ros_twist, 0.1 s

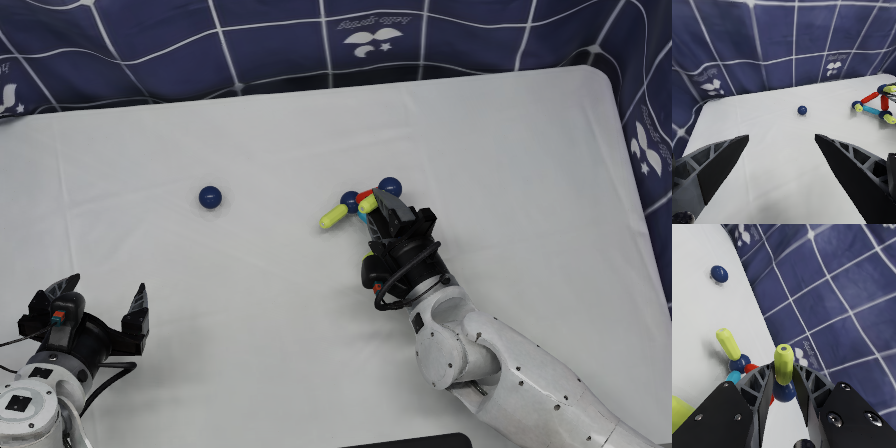R 467 -65 102, 92 33 -21, 33 -39 86, 18. L 360 296 163, 79 -23 -57, -28 -96 0, 80. Camera 19 42 1229, 35 -4 -94, -11 -99 0

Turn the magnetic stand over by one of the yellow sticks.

right_twist: {linear: {x: -0.043, y: 0.050, z: 0.003}, angular: {x: -0.50, y: -0.41, z: 0.03}}
right_gripper: {position: 0.011}
left_twist: {linear: {x: 0.000, y: 0.000, z: 0.000}, angular: {x: 0.00, y: 0.00, z: 0.00}}
left_gripper: {position: 0.080}
